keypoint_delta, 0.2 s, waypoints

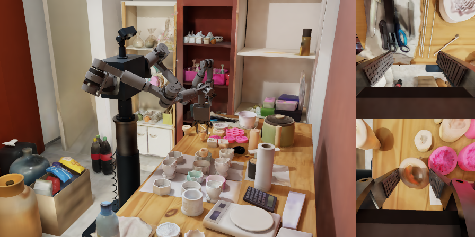R 150 785 1912, 7 96 28, 97 0 -23, 55. L 214 738 2242, -1 100 3, -35 2 -94, 81. Camera 851, 0 34 94, 100 0 0

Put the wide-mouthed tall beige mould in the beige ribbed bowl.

R501475499519501496482501505 L500500500
